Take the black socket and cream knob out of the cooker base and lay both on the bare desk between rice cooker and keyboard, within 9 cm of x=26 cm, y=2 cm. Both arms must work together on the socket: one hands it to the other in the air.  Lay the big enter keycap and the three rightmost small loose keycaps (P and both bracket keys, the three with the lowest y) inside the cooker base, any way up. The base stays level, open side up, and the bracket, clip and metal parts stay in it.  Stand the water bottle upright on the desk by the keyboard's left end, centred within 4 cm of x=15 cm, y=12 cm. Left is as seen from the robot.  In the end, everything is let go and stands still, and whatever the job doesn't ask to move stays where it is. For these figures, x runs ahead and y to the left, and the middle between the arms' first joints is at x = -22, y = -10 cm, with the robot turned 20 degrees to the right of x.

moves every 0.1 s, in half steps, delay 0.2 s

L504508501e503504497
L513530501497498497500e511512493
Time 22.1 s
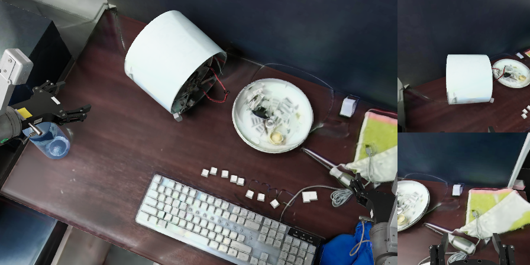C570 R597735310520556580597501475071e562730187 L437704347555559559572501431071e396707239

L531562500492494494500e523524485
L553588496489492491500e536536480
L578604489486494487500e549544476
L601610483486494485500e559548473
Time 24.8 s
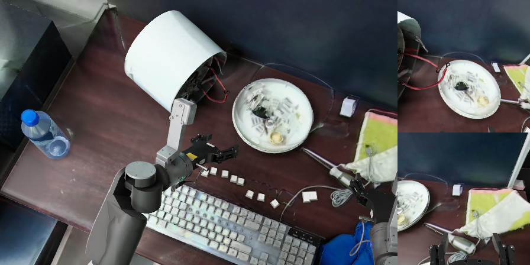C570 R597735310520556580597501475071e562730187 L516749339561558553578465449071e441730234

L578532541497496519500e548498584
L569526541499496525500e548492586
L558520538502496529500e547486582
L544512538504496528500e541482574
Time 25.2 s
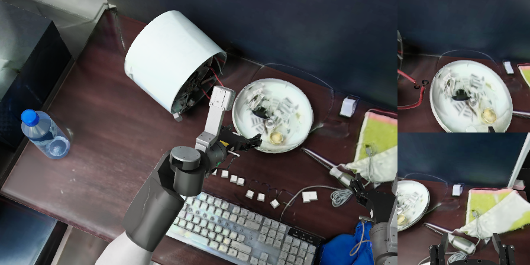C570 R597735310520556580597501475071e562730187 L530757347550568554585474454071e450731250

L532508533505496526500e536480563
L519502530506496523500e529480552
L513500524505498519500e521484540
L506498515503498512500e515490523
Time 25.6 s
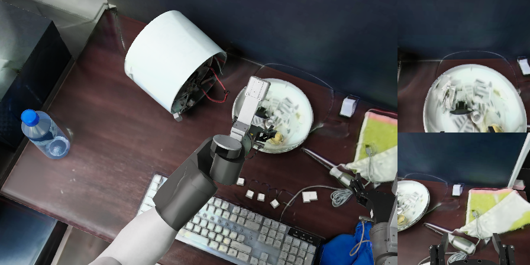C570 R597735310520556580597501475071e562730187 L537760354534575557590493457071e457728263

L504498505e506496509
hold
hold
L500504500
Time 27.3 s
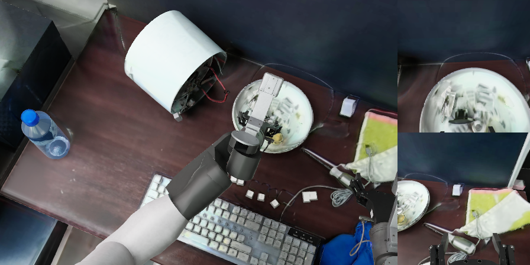C570 R597735310520556580597501475071e562730187 L540762358527576559591499460071e460725270

L506522515
L506520515e500488523
L506516515500498500500e499486525
L498510515
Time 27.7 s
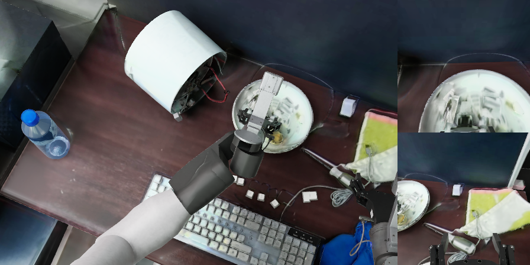C570 R597735310520556580597501475071e562730187 L541767361525575561593499462071e461723274

L498506509
L499504504
hold
L499500502501500502460
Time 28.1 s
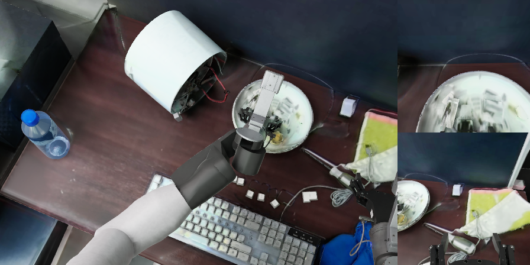C570 R597735310520556580597501475071e562730187 L542769363525575561593499463071e461721277

L500500500501500502460
L500500500500500500460
L500500500500500500460
L498500501500500500460
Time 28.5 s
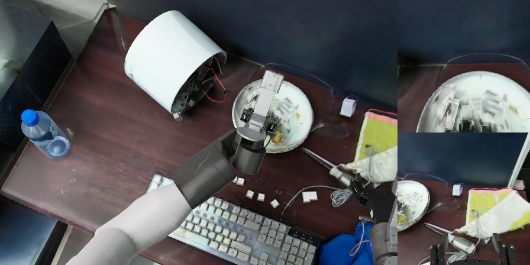C570 R597735310520556580597501475071e562730187 L542769364524575561593500463051e461721277

L498500501500500500460
L498482494
L497464490502502499490
L498446476510510491490e451508497
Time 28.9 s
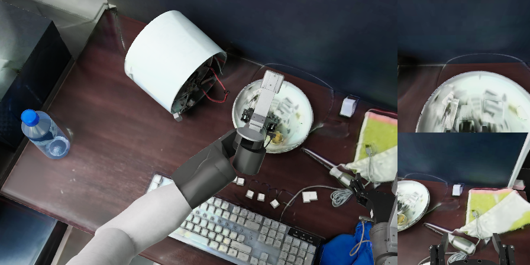C570 R597735310520556580597501475071e562730187 L542768363524576561593500463051e460721277

L494440462515518488490e423512490
L487446454521524486490
L490450449522526484490
L485456446522526484490
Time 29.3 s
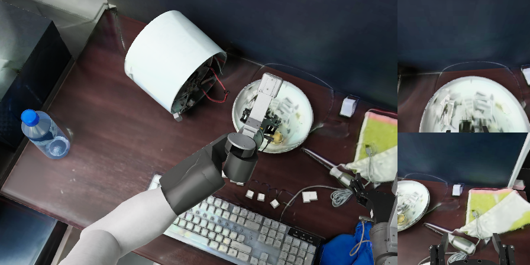C570 R597735310520556580597501475071e562730187 L542757359535568564589497455051e451723276

L487454445522528482490
L485454446522528484490
L485454446522526484490
L487454445522526484490
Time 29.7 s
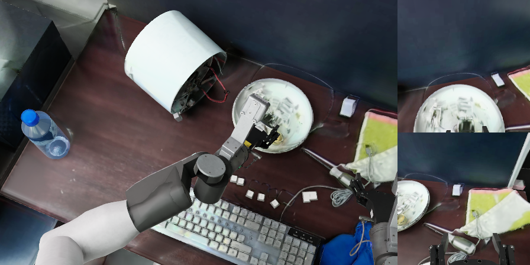C570 R597735310520556580597501475071e562730187 L541747349556551565578494438051e432722272

L487454445522528484490
L487456445522528484490
L486456448522526484490
L488470458515520488490
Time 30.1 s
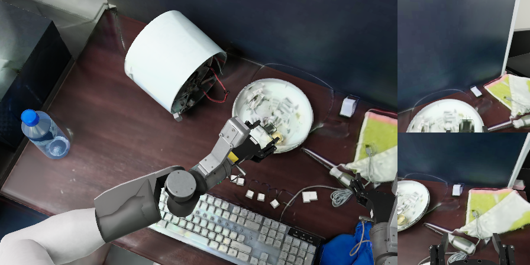C570 R597735310520556580597501475071e562730187 L539736338574532559563496423051e416716270

L492480469511514493490
L496492485505506496490
L498498494
hold
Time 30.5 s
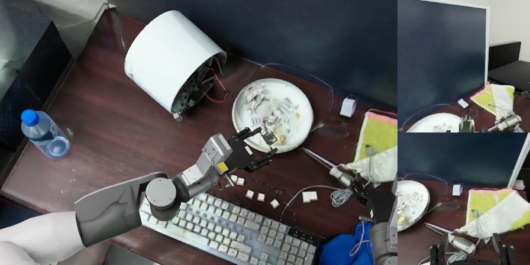C570 R597735310520556580597501475071e562731187 L537729331583519552553499415051e407711269

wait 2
R493498504499496504500
R487498506496494509500
R478494512494488516500
R467488517494482522500
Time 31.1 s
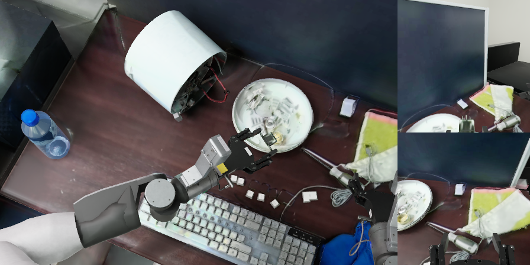C570 R595735310517557580597503477071e563730188 L537729331583519552553499415051e407710269

R467484522492480525480
R468486521488478524480e649446505
R462492521485474527486e637440516
R460490521485474529500e618438528
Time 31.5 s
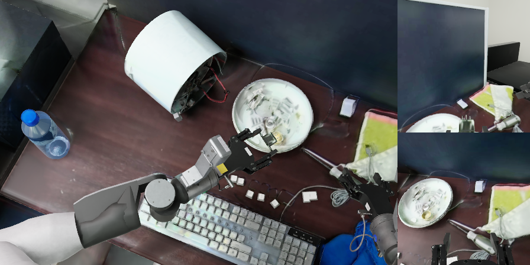C570 R587733314497562579597520488059e574727192 L537729331583519552553500415051e407710269

R467488522487476528500e592444535
R471488522488478526500
R467488524490478525500
R463486525491478527500
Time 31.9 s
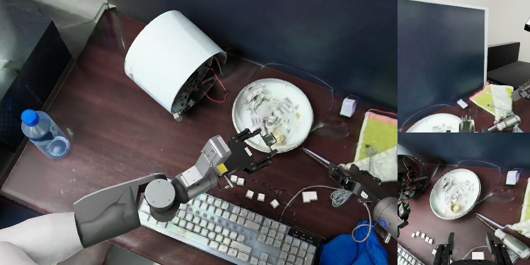C570 R577731317469565570591541503051e595717197 L537729331583519552553500415051e407710269

R463488523489478528500e548450545
R465490522488478526500e542450549
R467490524490478525500
R463488525491478527500
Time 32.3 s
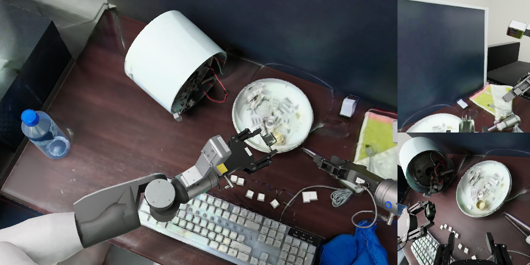C570 R568729321444560558579560514051e603709206 L537729331583519552553500415051e407710269

R459488524489478528500
R459488524488478526500
R459488526490478525500
R459488526491478527500
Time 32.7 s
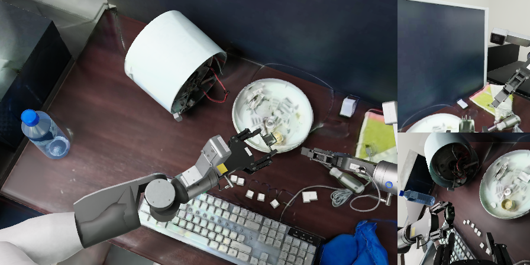C570 R559727325424549543561576521051e607702218 L537729331583519552553500415051e407710269

R455490525490482525500
R453496525491484521500e484460571
R454504521495490512500e487470551
R465512516498496501500
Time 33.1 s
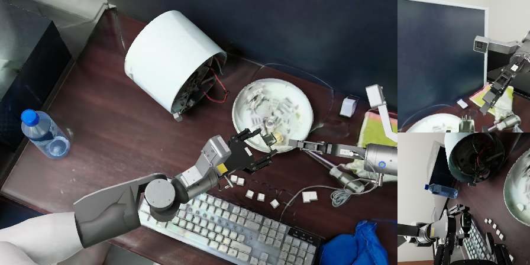C570 R550725329410535528541588523051e605696231 L537729331583519552553500415051e407710269

R468508511
R475506507501498502500
R480506503e499488511
R485508504e503484510
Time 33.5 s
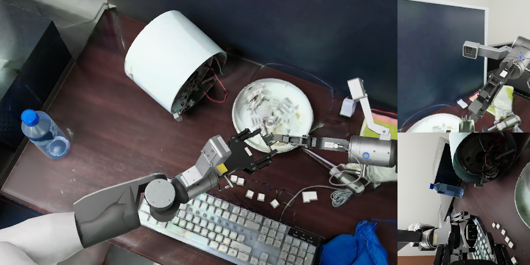C570 R543726332409533524538590523051e603693237 L537729331583519552553500415051e407710269

R488510503
R488506503
R485504504
R486504502e500488508
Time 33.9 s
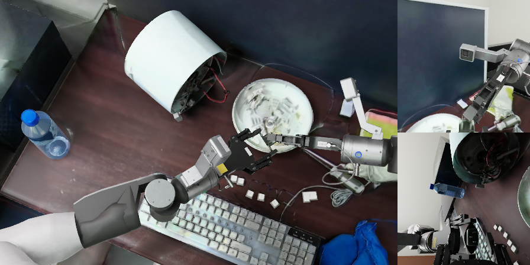C570 R540727332408532524538590523051e603692238 L537729331583519552553500415051e407710269

R488502503e505482509
R498506501499498496460
R501502502499500498460
R501500502500500500462
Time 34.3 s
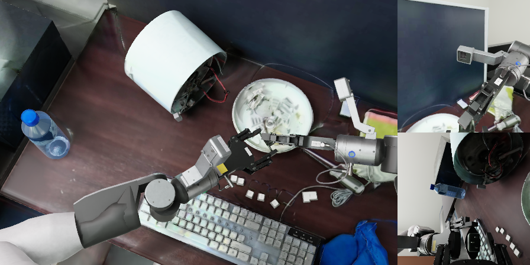C570 R537728333408532524537590523045e603690239 L537729331583519552553500415051e407710269

R498498499501500502481
R498496499501500502484 L498504501
R496496499501500502485 L498504501
R496496499500498500485
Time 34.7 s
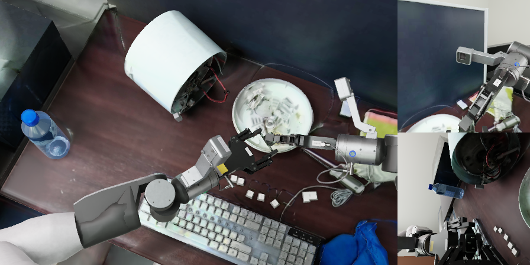C570 R538728333408533524538590523017e603690240 L537729330584519552553499415051e407710269

R498496499
R498496499
R496496499
R496496499
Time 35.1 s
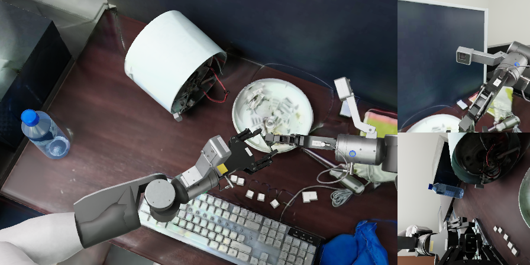C570 R538728333409533524538590523017e603690240 L537729330584518552553499415051e407710269

R498496499
R498496499
R496496499
R496496499
R498496499 L498502501501500502515
R498496499 L498502501501500502515
R498496501 L498500501500500500513
L503492497
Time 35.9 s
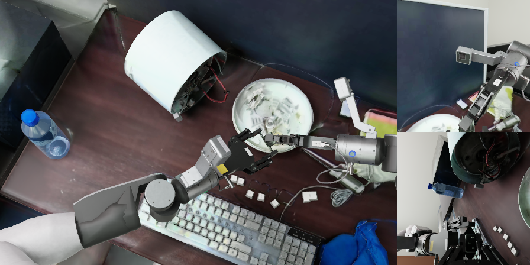C570 R538728333408533523538590523017e603690240 L537730331583519552553500415057e407710269

L505492496
L505492496
L505490496
L495472491
L486454485
L479442483
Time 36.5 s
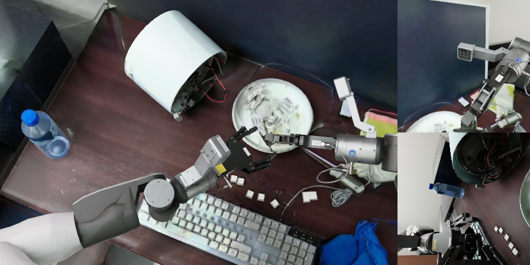C570 R538728333408532523538590523016e603690240 L536730331583520552553500415065e406710269

L478442481
L490462486
L500480492
L505490495
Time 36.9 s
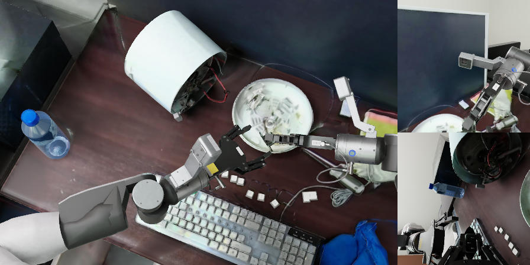C570 R538728333408532523538590523016e603690240 L532722329583520552553500415065e401705268

L505490495
L505490495
L505490495
L505488496
L505488496
L503490497
L503490497
L503492497
L503492497
L503492497
L503492497
L503492497
L503492497
L504494499
L502496499
hold
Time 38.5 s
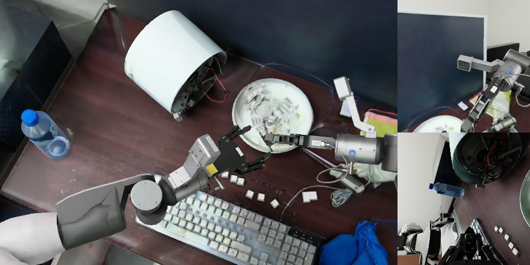C570 R538728333408532523538590523016e603690240 L532721328583519552553500415065e400704268

L501496502e502502499
L497494505e500502494
L491494511497498497500e499506488
L484492519496498495500e497506482
L476490527496498493500e495508474
L466488536495496491500e494508469
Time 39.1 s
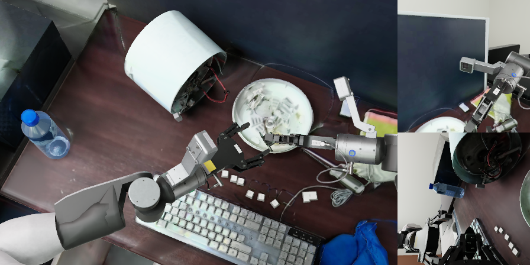C570 R538728333408532523538590523016e603690240 L531719330584518552553498415065e400705266

L455488541495494491500e492508463
L444486544495492491500e490508457
L432486546495492491500e489506451
L419488547496492493500e488504447
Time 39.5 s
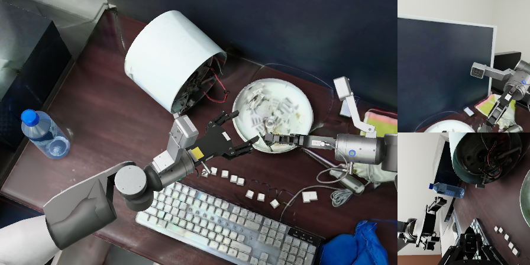C570 R538728333408532523538590523016e603690240 L524716336584514553554493416065e399706260

L405488549496490493500e487500445
L395488547496488493500e486496442
L383488542498488494500e486492440
L375488534501488498500e485488438
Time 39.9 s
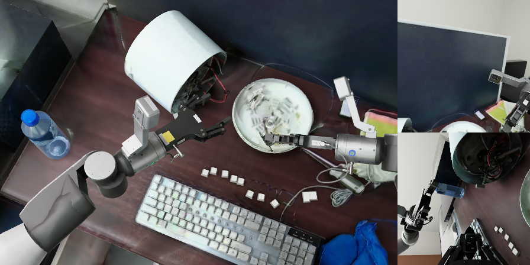C570 R538728333408532523538590523016e603690240 L508712345582511557558487419065e396707250

L369486528502488499500e485484438
L367482520502488501500e486480440
L364478512503488503500e488476439
L368476503504490505500e488472441
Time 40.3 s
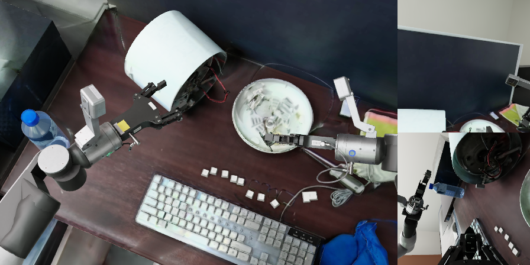C570 R538728333408532523538590523016e603690240 L481707351578508563563487423065e393703237

L372474495504492505500e489470445
L381472489504492507500e490468449
L392470484505492509500e491468453
L405468480505494509500e493468458
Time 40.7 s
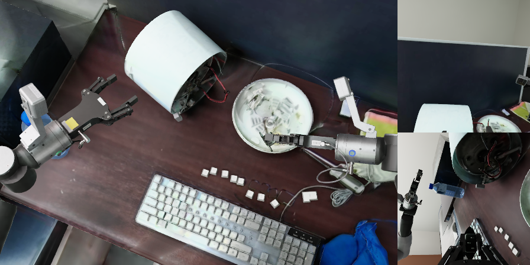C570 R538728333408532523538590523016e603690240 L459702351575508566566491426065e391699228

L418470479505496509500e494470464
L430472480503496510500e496474470
L446476484502498508500e496478476
L461482488502498506500e498484484
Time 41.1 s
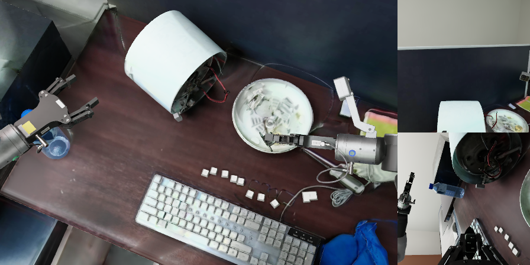C570 R538728333408532523538590523016e603690240 L442695347572510568569498427065e390693220

L475492492e499490490
L488498495e500496494
L496502499
hold
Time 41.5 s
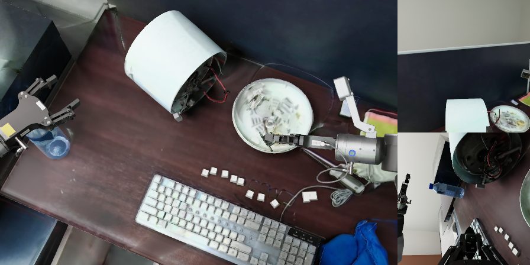C570 R538728333408532523538590523016e603690240 L436692344571512569569501428065e389690217

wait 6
R489504499503500497490
R477510500506500492490
R456520499514498484490
R442530499520496476490
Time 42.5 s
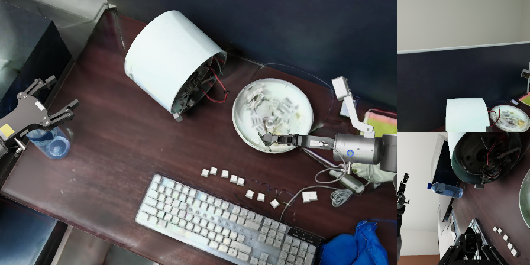C570 R536729333409534523540589524016e603690240 L435692344571512569570501428065e389690217

R457518495513494486490e501496502
R453516496513494486490e498496507
R449530504518496474490
R449518497514496482490
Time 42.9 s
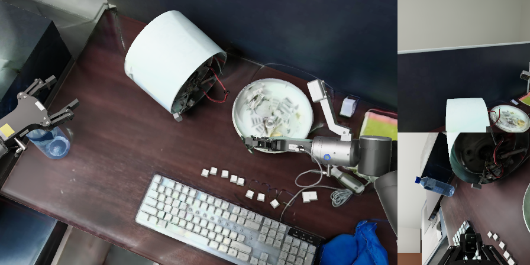C570 R527734333414543526550580534016e602691239 L435692344571512569570501428065e389690217

R445522494514494484490
R442530499518496476490
R444522492514494482490
R444522492514494484490
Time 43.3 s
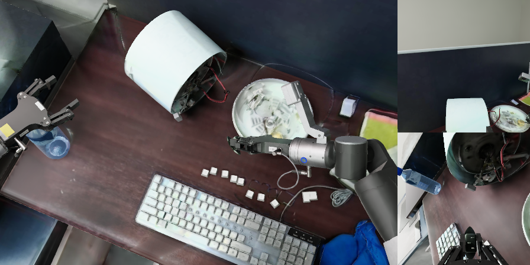C570 R518739335421554530561566544016e600692241 L435692344571512569570501428065e389690217

R442532501518496476490
R443524495514494482490
R443522497512494484490
R443532505517496479490
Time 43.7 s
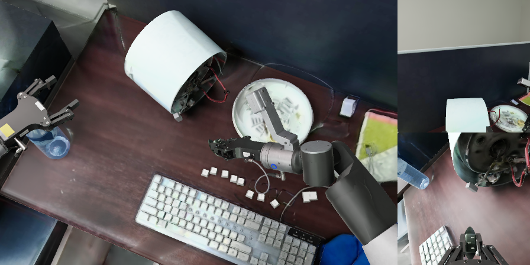C570 R508744334429562534569550552016e596694244 L435692344571512569570501428065e389690217

R440526500514494482490
R440526500514494482490e457522518
R440532508516496477490e449524520
R440526500512496484490
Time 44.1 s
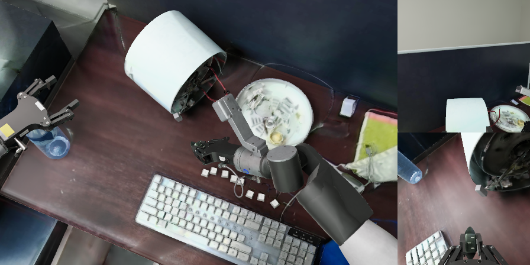C570 R498750336438568539573533559016e590696248 L435692344571512569570501428065e389690217

R440528500514494484490
R442536508516496477490
R440530502512494482490
R442532501511496487490
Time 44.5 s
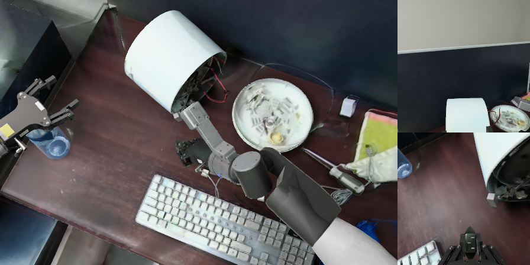C570 R488756338447571546576515563016e581699252 L435692344571512569570501428065e389690217

R449542510512498484490
R459532501506496490490
R471528502
R481536507
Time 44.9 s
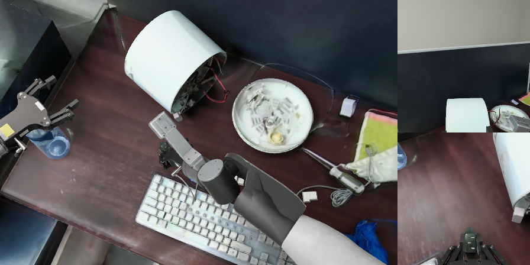C570 R477762339454573551575501566016e570701255 L435692344571512569570501428065e389690217

R484530500
R491518496
R499508498500502500525
R499506498500500500525
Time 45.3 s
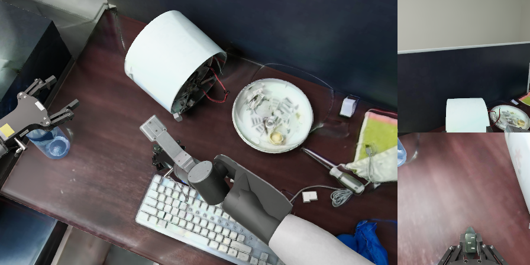C570 R474768340455573551574500567016e565702256 L435692344571512569570501428065e389690217

R498502499500500500521
R500500500500500500505
R500500500
hold
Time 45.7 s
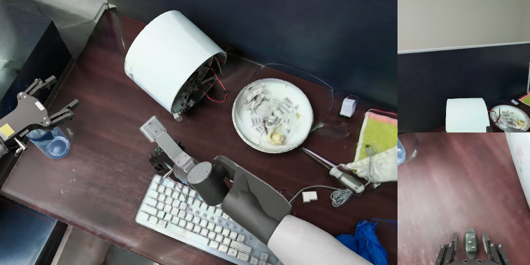C570 R474768340455573551575500567040e565702256 L435692344571512569570501428065e389690217

hold
R507488494
R512476491
R534452487498504501514
R552436486498508499514e551502480
R570428491496512499510e554502477
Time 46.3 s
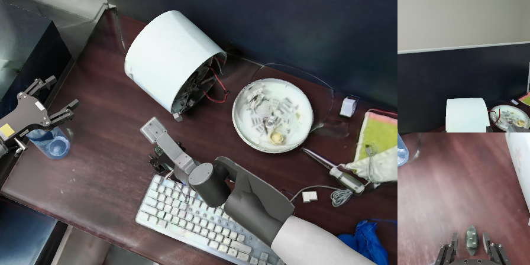C570 R475765338455574550575500566042e568702255 L435692344571512569570501428065e389690217

R577432493494514500500
R582438498493516498500
R581438499493516496500
R560452500495512497500
